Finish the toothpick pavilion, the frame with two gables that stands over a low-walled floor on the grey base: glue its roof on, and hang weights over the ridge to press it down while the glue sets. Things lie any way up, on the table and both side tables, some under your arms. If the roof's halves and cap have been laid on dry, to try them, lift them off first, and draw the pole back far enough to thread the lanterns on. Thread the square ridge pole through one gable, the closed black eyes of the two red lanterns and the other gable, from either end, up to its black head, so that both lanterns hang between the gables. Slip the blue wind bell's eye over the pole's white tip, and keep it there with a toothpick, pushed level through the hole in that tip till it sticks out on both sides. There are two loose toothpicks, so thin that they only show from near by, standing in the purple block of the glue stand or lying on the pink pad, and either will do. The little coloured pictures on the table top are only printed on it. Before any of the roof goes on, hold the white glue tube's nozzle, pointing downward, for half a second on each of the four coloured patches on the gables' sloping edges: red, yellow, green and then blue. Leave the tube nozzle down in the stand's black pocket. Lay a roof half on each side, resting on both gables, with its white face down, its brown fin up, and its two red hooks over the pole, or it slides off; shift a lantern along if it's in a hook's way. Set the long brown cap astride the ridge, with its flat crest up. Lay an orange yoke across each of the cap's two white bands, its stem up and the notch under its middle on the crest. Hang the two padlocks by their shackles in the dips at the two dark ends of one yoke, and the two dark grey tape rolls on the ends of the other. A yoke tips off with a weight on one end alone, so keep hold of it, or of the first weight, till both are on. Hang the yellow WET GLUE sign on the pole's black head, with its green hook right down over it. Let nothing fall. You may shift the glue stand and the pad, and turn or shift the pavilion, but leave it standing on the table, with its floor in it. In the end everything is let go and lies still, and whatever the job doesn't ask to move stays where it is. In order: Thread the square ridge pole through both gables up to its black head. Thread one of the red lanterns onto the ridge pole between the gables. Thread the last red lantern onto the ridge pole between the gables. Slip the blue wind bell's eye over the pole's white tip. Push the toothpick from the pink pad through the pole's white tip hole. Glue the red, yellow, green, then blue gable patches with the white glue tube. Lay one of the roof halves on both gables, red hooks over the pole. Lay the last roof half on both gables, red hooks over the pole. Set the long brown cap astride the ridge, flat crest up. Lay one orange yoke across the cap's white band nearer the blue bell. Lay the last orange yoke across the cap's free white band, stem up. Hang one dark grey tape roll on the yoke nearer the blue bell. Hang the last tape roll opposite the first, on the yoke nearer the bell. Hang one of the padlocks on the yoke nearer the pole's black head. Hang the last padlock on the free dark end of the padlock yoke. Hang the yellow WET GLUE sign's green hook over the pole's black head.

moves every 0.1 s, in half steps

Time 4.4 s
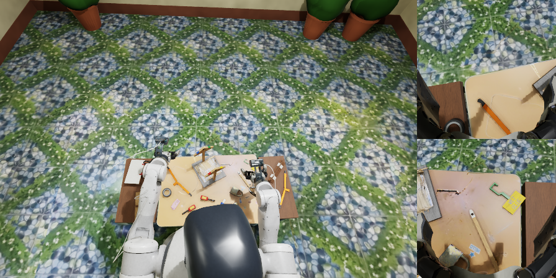C562 R566787355489555583599502512127e574786231 L446784381513560579599499485126e424773258

R509514479494494498460 L509494483505506488460
R518530461490490497460 L518486467509512477460
R538554428481484491460 L525480439514518463460
R545570403473478487460 L536472422519526451460
R554576395471476486460 L531476414521526447460
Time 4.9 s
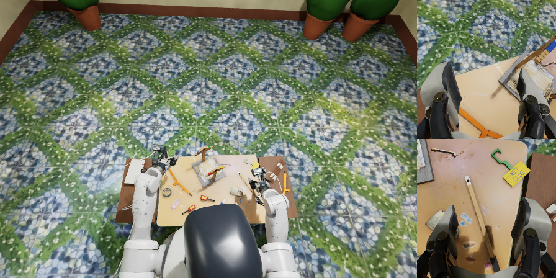C562 R570796342481565574597500525069e580784223 L454779371539544581592475469070e423775245

R552574395471476488466 L529476414519524447474
R554576395471476488482 L531478414517524445489
R554578393471476488493e565448436 L534476416517524445500
R551574401471478488500e563446447 L534482418509522443500
R545566409475480487500 L538484420503522442500
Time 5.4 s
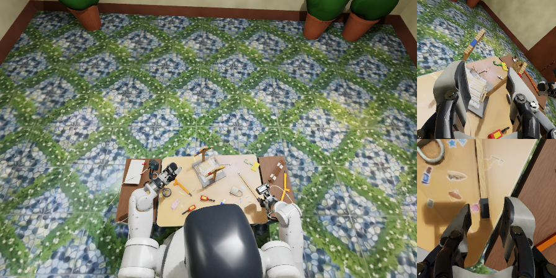C562 R582816315474583549587499549035e595773207 L465769347572497570555440441044e427774225

R531544438484486493500 L538488430491518442500
R520530461488492497500 L543492436479514443500
R511514483494498498500e524480493 L541496450465510450500
R506506492e522482495 L538500462454506456500
R502502496 L533498476448504465500
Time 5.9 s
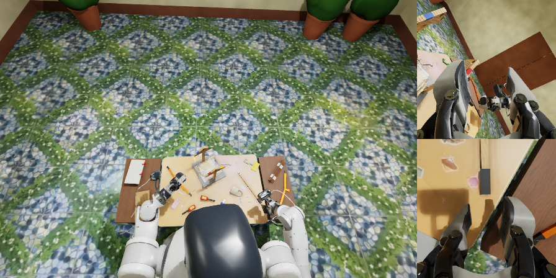C562 R586821308474587542585500553035e600768204 L474767335571483568515409461044e430771214

L529500484444502469500
L522500495443502475500
L520502499441502479500
L516504503441500483500
Re514488497 L516506503439498485500
